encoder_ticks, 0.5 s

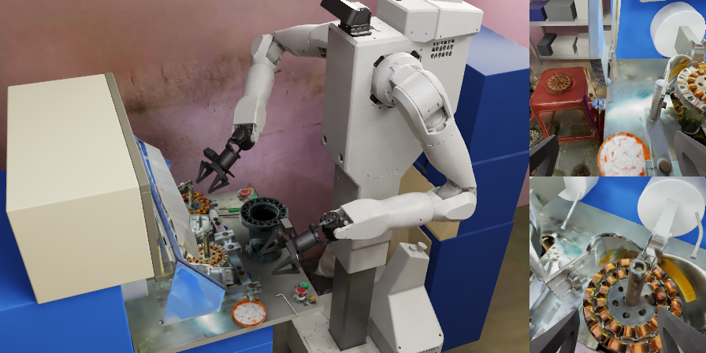R joints -43 -66 83 118 -69 -10 -35, 523 -184 212, 78 27 -56, 40 -91 11, 61. L joints -31 4 3 -125 5 26 1, 447 251 213, 93 0 -37, 0 -100 0, 90. Camera 895 1433 1374, -28 -78 -56, -94 34 0
1557,1302,2998,3392,1260,1934,1649,61,1696,2094,2088,628,2102,2339,2059,90

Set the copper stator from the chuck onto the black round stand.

1567,1337,2998,3313,1306,2016,1663,62,1698,2095,2090,628,2103,2342,2060,89
